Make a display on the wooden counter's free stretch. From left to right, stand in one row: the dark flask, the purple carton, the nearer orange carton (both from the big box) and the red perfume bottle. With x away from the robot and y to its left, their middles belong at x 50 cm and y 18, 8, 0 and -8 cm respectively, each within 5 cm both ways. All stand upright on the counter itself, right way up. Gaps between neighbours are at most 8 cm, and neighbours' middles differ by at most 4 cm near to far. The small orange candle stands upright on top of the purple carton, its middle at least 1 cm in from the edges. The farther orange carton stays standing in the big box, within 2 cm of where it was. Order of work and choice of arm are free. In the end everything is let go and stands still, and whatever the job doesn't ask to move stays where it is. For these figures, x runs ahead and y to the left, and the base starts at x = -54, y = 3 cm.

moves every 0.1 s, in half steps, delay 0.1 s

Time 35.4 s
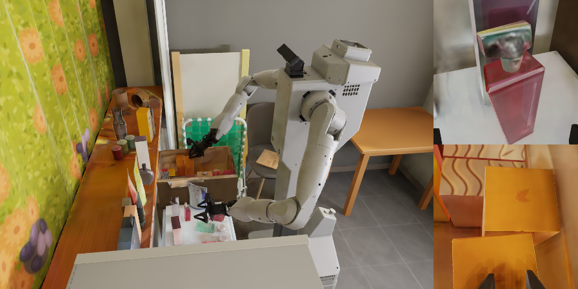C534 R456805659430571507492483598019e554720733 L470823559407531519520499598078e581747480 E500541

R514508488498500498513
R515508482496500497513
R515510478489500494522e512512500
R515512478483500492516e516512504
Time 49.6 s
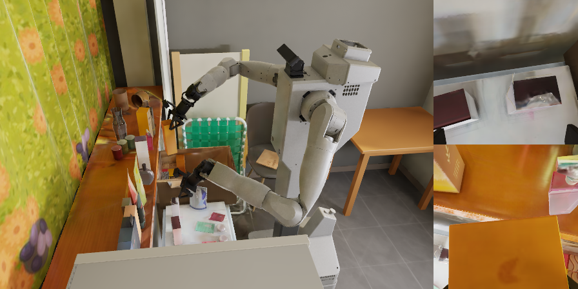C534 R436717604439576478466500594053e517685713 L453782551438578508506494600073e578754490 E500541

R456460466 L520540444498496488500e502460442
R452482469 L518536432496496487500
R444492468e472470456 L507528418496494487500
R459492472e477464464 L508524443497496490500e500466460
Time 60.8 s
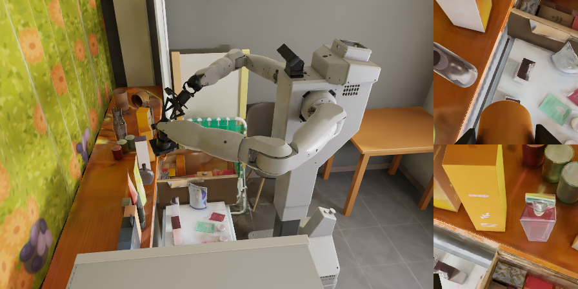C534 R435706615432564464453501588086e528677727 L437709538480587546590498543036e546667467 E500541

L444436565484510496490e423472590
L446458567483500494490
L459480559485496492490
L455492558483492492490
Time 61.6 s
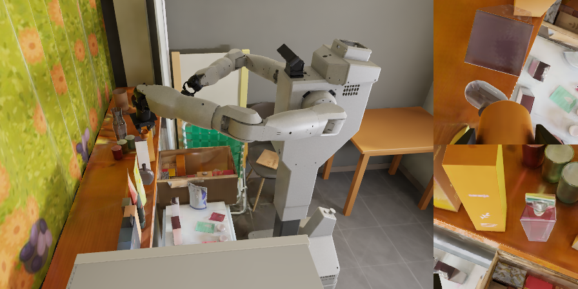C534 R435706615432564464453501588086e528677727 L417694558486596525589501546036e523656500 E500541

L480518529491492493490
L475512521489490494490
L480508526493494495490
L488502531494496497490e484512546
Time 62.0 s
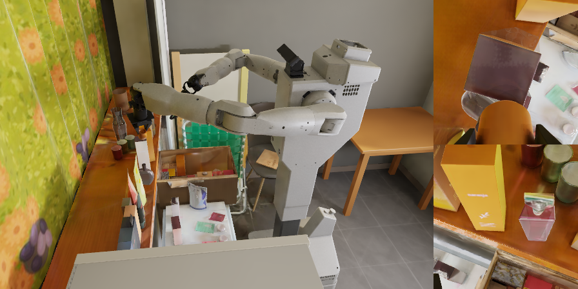C534 R435706615432564464454501589086e528677727 L413697561489597521586499551036e519656509 E500541

L490504525494498497490e487516539
L491510519496496497490
L490518513497496495490
L492516515495496495490
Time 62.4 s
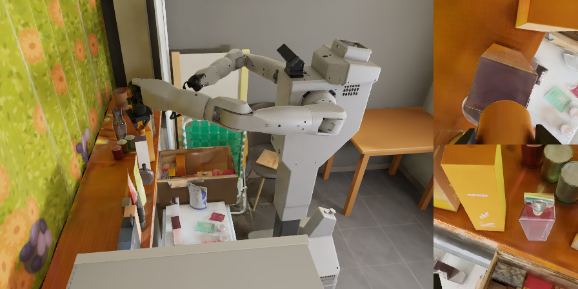C534 R435706615432564464454501589086e528677727 L411695565489598518585499553036e517657516 E500541

L492510517494498497490
L496508516
L500506512
L501508504
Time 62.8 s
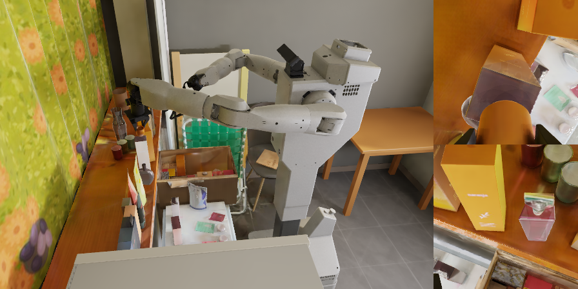C534 R435706615432564464454501589086e528677727 L410697567491598516584500554036e515657521 E500541

L502506500
L502508500
L502508500
L500506500
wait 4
L500510498
L499518494
L499520494
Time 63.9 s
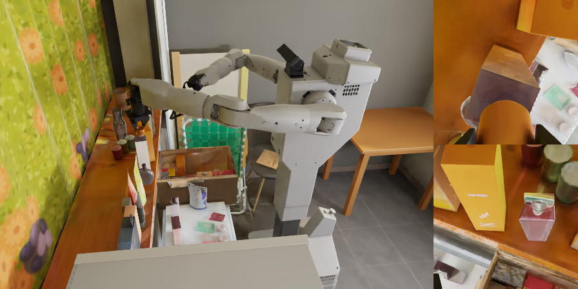C534 R435706615432564464454501589086e528677727 L410697567491598515584500554036e515657521 E500541

L499522494
L499514494
L499512496
L498514498e499522496
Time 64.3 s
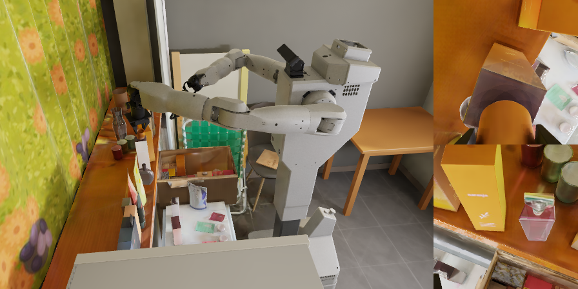C534 R435706615432564464454501589086e528677727 L410701566491599515584499554036e515659520 E500541

L500516500e499524496
L502518498502500498529
L502512498502500498529
L500504498502498500526
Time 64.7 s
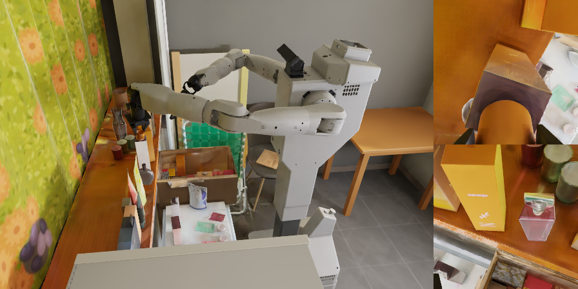C534 R435706615432564464454501589086e528677727 L409702565490598514584500554057e515661520 E500541

L500504500500498500507
hold
hold
hold
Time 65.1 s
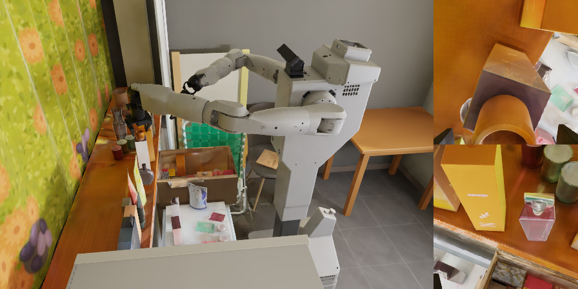C534 R435706615432564464454501589086e528677727 L410703566491598515584500554063e515661519 E500541

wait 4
L505484493
L510464483
L514444474504500503500
L513428465507500507500
L534426456515500510500
L553432451520498513500
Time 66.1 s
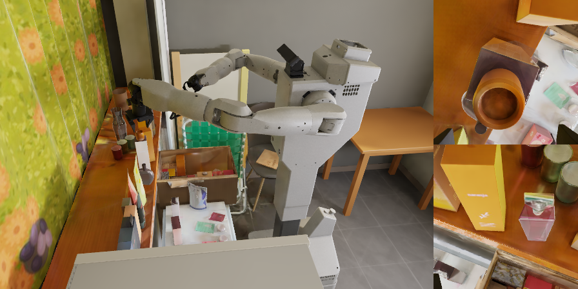C534 R435706615432564464454501589086e528677727 L413694563489598519585499553063e518656512 E500541

L570444447520498515500e584410362
L578444446522496517500e592434359
L584452451522498515500e591462365
L564472458517498510500e568484400
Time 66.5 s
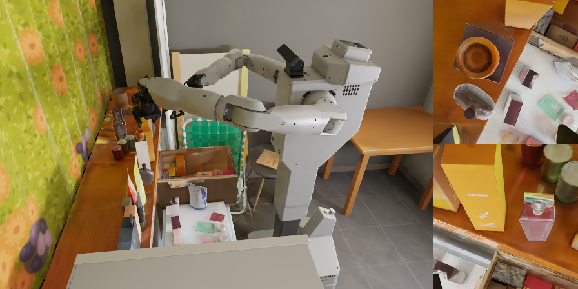C534 R435706615432564464454501589086e528677727 L422686558482594530585499553063e528645494 E500541

L556484463513498508500e558500417
L545492470511498506500
L533490478507500505500
L528490490507500505500
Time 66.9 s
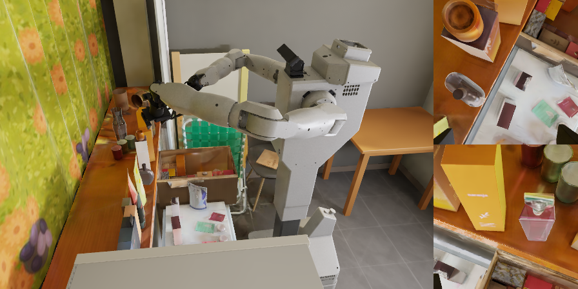C534 R435706615432564464454501589086e528677727 L432683551477590537584499554063e539644479 E500541

L521492493505500505500
L517494492
L514496488504500503500
L514496490
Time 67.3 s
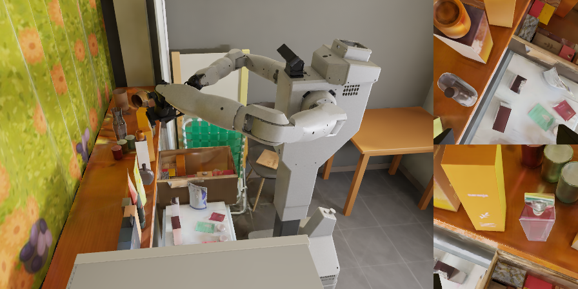C534 R435706615432564464454501589086e528677727 L436682551475588540584499554063e543645474 E500541

L515494492504500503500
L513494492504500503500
L507496495
L503500494
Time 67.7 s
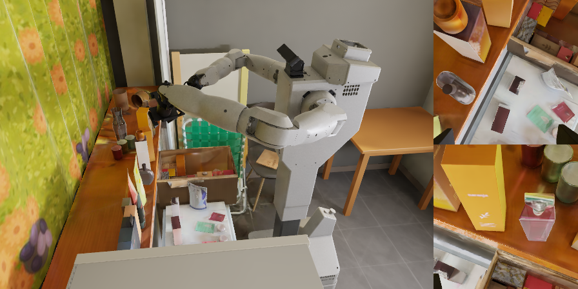C534 R435706615432564464454501589086e528677727 L439680549474587542584499554063e545646471 E500541

hold
hold
hold
hold
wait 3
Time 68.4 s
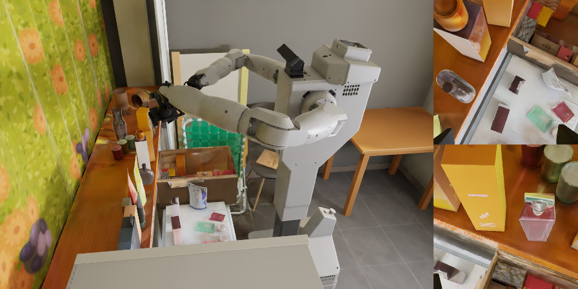C534 R435706615432564464454501589086e528677727 L439681549474587542584499554063e546646471 E500541

hold
hold
hold
hold
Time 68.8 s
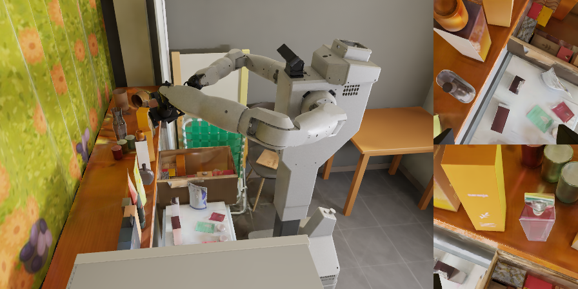C534 R435706615432564464454501589086e528677727 L439680549474587542584499554063e546646471 E500541

hold
hold
hold
hold
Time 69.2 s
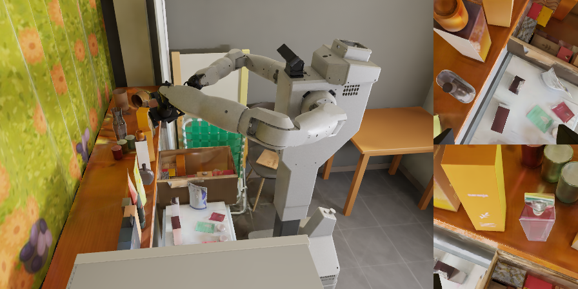C534 R435706615432564464454501589086e528677727 L439680549474587542584499554063e546646471 E500541

done
